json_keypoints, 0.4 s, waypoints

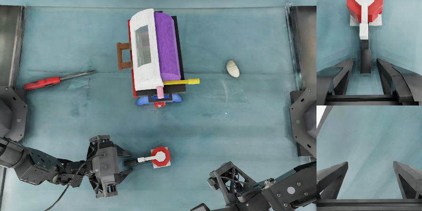R -198 -149 136, -9 15 -98, 85 53 1, 64. L -111 85 18, 13 -70 -71, -98 -18 -1, 34. Camera -155 2 783, 26 0 -97, 1 -100 0
{"right": {"points": [-187.7, -167.6, 254.4, -234.2, -171.4, 136.0, -162.5, -126.7, 136.6]}, "left": {"points": [-126.7, 168.6, 103.1, -137.5, 80.1, 18.3, -84.6, 89.7, 18.6]}}

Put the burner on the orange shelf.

{"right": {"points": [-188.3, -167.3, 254.5, -235.0, -171.5, 136.2, -162.8, -127.2, 136.4]}, "left": {"points": [-125.5, 169.0, 102.8, -120.8, 83.1, 18.5, -101.1, 86.6, 18.5]}}
